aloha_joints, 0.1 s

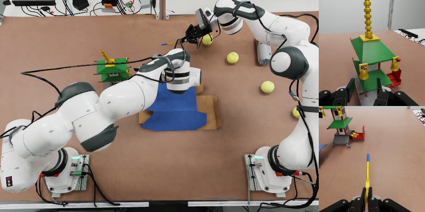R joints 3 59 24 -68 44 123 -110, 687 -111 112, -13 82 -56, 99 15 -1, 7. L joints -79 52 23 -78 32 76 -136, 427 159 174, 27 90 -34, 96 -29 0, 42. Camera -81 21 1039, 35 1 -94, 0 -100 -1
[-1.373, 0.907, 0.402, -1.357, 0.555, 1.333, -2.370, 0.48, 0.052, 1.033, 0.413, -1.195, 0.762, 2.150, -1.911, 0.08]

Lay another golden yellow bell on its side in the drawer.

[-1.376, 0.858, 0.405, -1.456, 0.573, 1.380, -2.398, 0.48, 0.052, 1.033, 0.413, -1.195, 0.762, 2.150, -1.911, 0.00]
